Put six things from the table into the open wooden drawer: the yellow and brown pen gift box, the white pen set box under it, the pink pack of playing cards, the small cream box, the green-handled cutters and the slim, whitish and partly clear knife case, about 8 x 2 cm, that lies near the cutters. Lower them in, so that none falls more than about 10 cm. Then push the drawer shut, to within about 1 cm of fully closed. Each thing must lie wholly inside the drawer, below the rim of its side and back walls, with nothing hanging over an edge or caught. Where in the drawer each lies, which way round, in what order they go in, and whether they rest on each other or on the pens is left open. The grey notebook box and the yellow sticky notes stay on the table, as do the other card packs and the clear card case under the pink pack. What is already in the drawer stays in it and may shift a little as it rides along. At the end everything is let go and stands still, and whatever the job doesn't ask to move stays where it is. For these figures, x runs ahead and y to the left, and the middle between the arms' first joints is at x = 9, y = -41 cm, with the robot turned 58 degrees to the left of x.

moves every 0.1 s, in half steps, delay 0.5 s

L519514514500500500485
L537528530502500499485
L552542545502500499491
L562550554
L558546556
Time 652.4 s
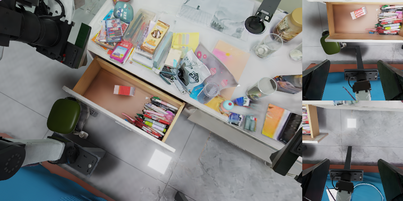C575 R583615247520589541590501456087 L448617316520590538588500453084

L559544558506496500500
L559542558508496499500
L561544557508496499500
L562546561506496500500
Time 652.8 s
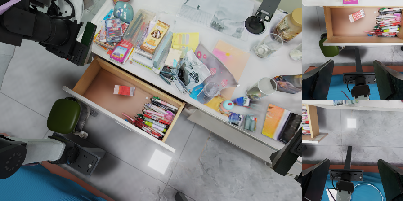C575 R583615247520589541590501456087 L454623321522591536587498451073

L562548561506496500500
L562546561506496500500
L562544559508496499500
L564544560508496499500
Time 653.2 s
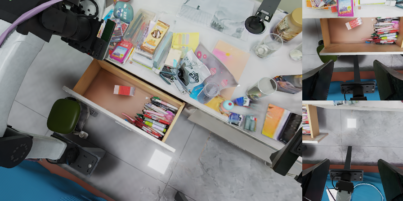C575 R583615247520589541590501456087 L463629328523590538587499451073

L564540560508496499500
L567538561507496497500
L568532564509498496500
L568528563511498495500
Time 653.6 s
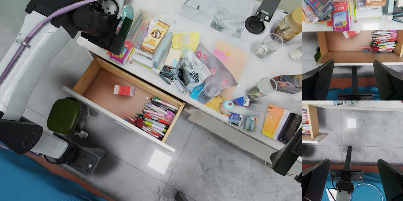C575 R583615247520589541590501456087 L472638336523590538587499451073

L569530562512498497500
L569532560512498497500
L565530557510498498500
L547520545508496499500
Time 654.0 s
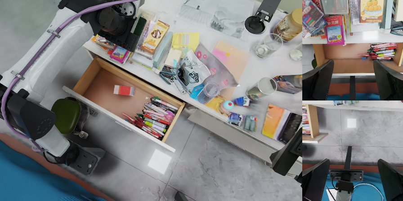C575 R583615247520589541590501456087 L483647345523589538587499451073

L540514539508496499500
L536510533508496499500
L537510530508498499500
L533514527
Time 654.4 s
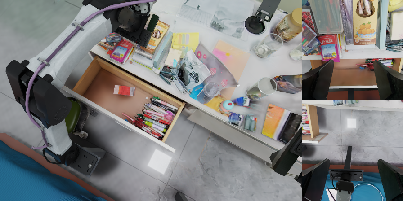C575 R583615247520589541590501456087 L492654352524588540587499450073

L529514522
L526510521
L524508520
L523508519
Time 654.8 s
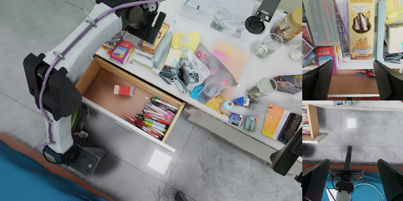C575 R583615247520589541590501456087 L496656356525587542587499451073

L522510517
L521510513
L517508510
L513506505
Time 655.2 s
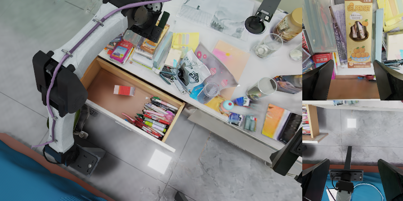C575 R583615247520589541590501456087 L499658359525587543587499450073

L510504502
L508504503
L508504503
L508504503
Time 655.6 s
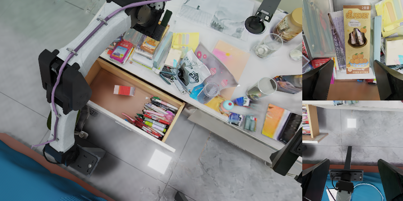C575 R583615247520589541590501456087 L501659361525586543587499450073

L508504503
L504504500
hold
hold
hold
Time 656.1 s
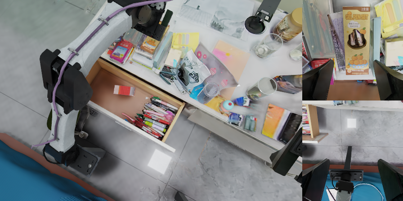C575 R583615247520589541590501456087 L501659361525586544587500451073

L502516499
L504530500499498498500
L508546503
L509558505
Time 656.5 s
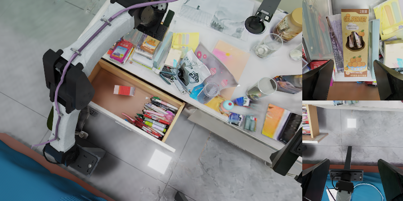C575 R583615247520589541590501456087 L502659361524586544587500451073

L510550509
L512544512
L508536510
L507528506
L503522501
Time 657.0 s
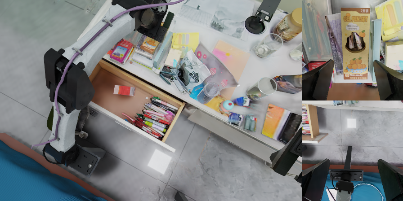C575 R583615247520589541590501456087 L502664361524587544588500452073

L503518501
L501518497
L499516498
L499518498
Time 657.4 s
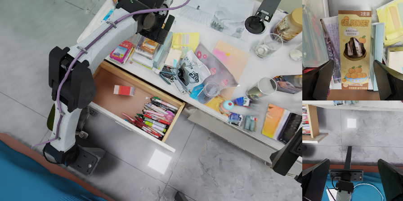C575 R583615247520589541590501456087 L503668363524586544588500452073

L499514498
L502506499500500500471
L502504499500500500471
L502502499500500500483
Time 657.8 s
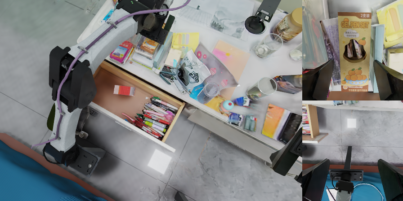C575 R583615247520589541590501456087 L504668363525586545588500452073

L500502500500500500490
L500502500500500500490
L500502500500500500490
L500478500
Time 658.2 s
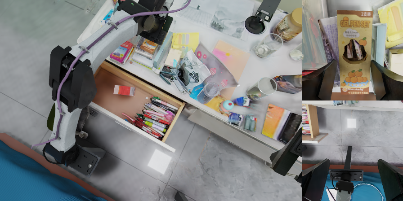C575 R583615247520589541590501456087 L504670363525586545588500452054

L500456500
L490430481
L478410459
L462422431
L453420414
L453422415506498498490
L463426427510498493490
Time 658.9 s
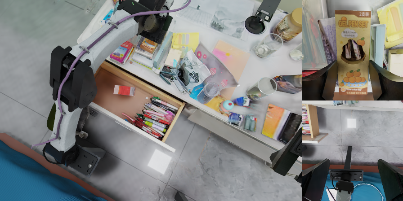C575 R583615247520589541590501456087 L504668363524586544588500452055

L466436434514498492490
L466446434511498491490
L467444436513498490490
L467442438515498489490
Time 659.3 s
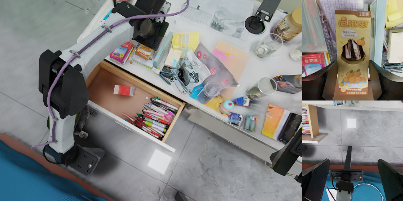C575 R583615247520589541590501456087 L497666350521590539588501452055

L467444438513498490490
L467452436513498490490
L467462436511498491490
L466472434510498493490
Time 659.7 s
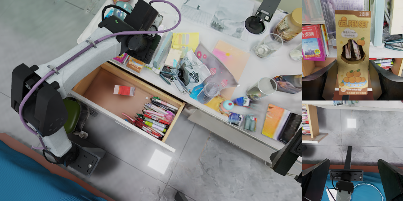C575 R583615247520589541590501456087 L491664337521590539588501452055

L468486440510498493490
L470496445511498491490
L473502451511498491490
L484490472511498491490
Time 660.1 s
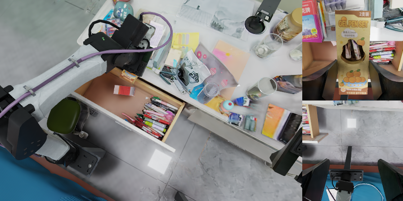C575 R583615247520589541590501456087 L484663323521589540588501452055

L494488485513498490490
L498490494513498490490
L493496490511498491490
L497492493510498492490
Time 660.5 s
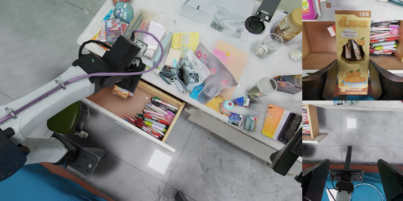C575 R583615247520589541590501456087 L478668312521589540587501451055

L499484498511498491490
L503480501511498491490
L500482500510498492490
L499482498510498492490
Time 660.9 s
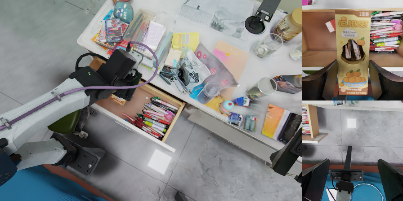C575 R583615247520589541590501456087 L476672309521589540587501452055

L499484498510498492490
L502480499510498492490
L503474503510498492490
L505472507510498492490
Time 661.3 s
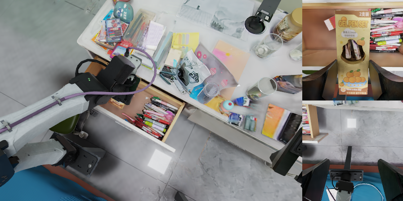C575 R583615247520589541590501456087 L475675307521589541588501452055

L503470507510500493490
L502472506508500494490
L502472506508500494490
L502472506508500494490
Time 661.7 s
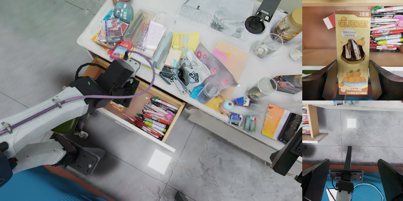C575 R583615247520589541590501456087 L475677306521589541588501452055

L502476506507500495490
L502486504
L501494502
L498496501
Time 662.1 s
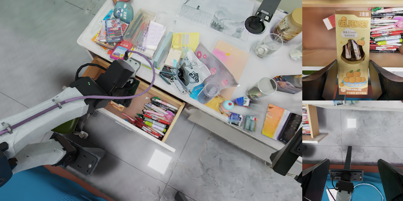C575 R583615247520589541590501456087 L475676306522588542588501452055

L501496502
L500496500
hold
hold
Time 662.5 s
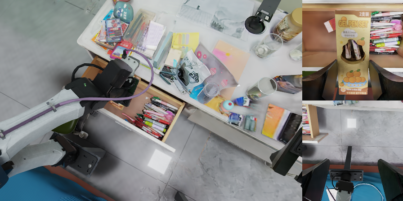C575 R583615247520589541590501456087 L475673307524586545588500453055

hold
hold
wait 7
L501528502
L501558502
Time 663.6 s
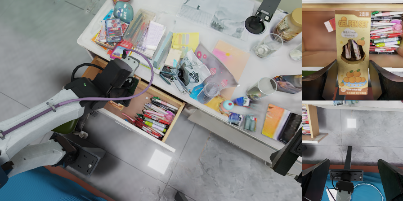C575 R583615247520589541590501456087 L475673307524586545588500453055

L500586500
L497612499
L500598500
L505590507
L509588511505500496490
L506584508505500496490
L502590504
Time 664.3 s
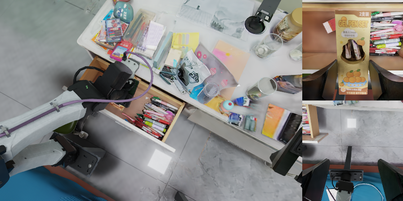C575 R583615247520589541590501456087 L475681306523587544588500453055

L504592505505500496490
L504582505
L501586502
L502586504505500496490
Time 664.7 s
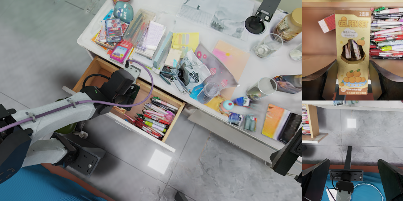C575 R583615247520589541590501456087 L475694306523587543588501453055

L501580502
L497584499
L497586499505500496490
L497578497
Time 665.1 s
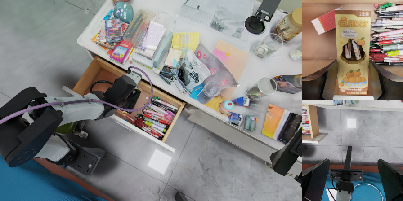C575 R583615247520589541590501456087 L475707307523587544588501453055

L493582494
L495582498
L494578496
L497564499
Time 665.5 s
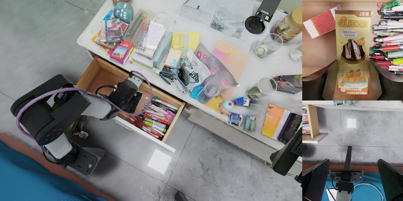C575 R583615247520589541590501456087 L476718307523587544588500453055

L505534507506500493490
L505516507506500493490
L497510499503500497516
L490514491500500500516
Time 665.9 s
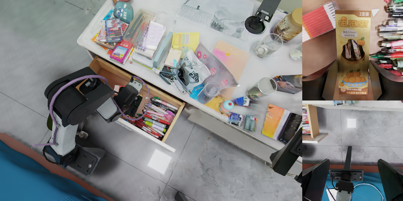C575 R583616247520589541590501456087 L474732306522588542588501453055

L486516488498500501513
L486516487
L485516485
L486512487
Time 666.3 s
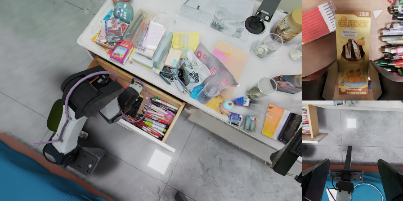C575 R583616247520589541590501456087 L477734308525586545588500453057

L486478488
L492444492
L498398496
L509364505
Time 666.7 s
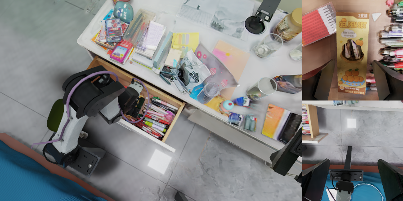C575 R583616247520589541590501456087 L477734308525585546588500453069

L499356498
L483366481490500508500
L470378469485500515518
L472376470485500515518
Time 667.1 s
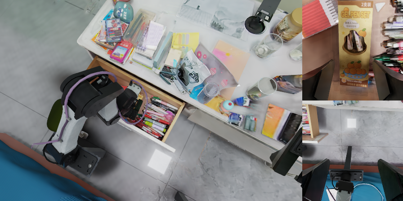C575 R583616247520589541590501456087 L476725308526584547588499453069

L477368477487500514511
L477364477486500513500
L480366489486498513500
L482370499486498513500
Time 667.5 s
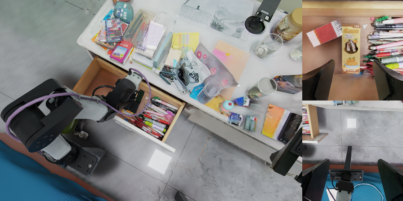C575 R583616247520589541590501456087 L478704310529582550588498452076

L496388528488498512500
L505404552488496512500
L510442565488496512500
L513478562485498511500
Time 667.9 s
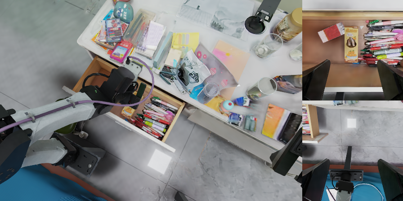C575 R583616247520589541590500456087 L480679311528582549588498453086

L512496554486500508500
L508494534489502505500
L515486541493502503500
L522484552494500500500
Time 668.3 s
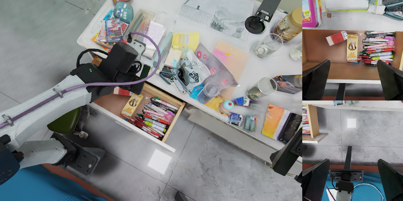C575 R583616247520589541590500456087 L484664322526583550590499456086

L531486569
L518492549
L517492545494500500500
L520490548492500501500
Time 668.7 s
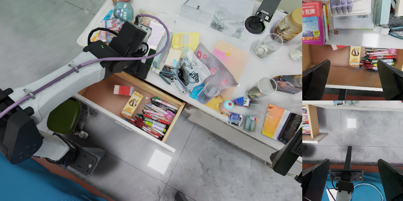C575 R583615247520589541590500456087 L486665331521586547591502458086

L526488563494500500500
L518492547494500500500
L510496533492500501500
L506494526492500501500
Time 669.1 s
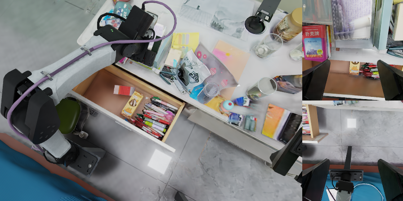C575 R583615247520589541590500456087 L491665342520586548591502459086

L509492527492500501500
L505494522492500501500
L502496514492502501500
L499498509492502501500
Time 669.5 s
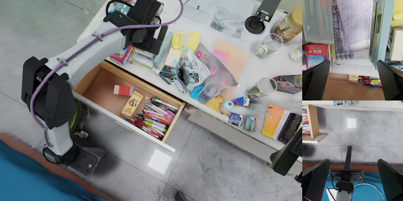C575 R583615247520589541590500456087 L496665353519585549592502461086

L499496507492502501500
L499494507492502501500
L499494509491502499500
L499496507491502499500
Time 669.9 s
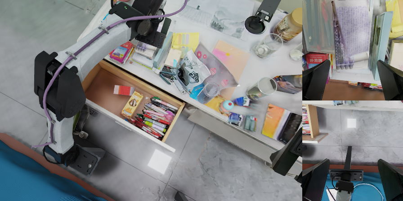C575 R583616247520589541590500456087 L498665359519585549592502462086

L496498502492502501500
L493498494492502501500
L493496490494502500500
L494494492494502500500
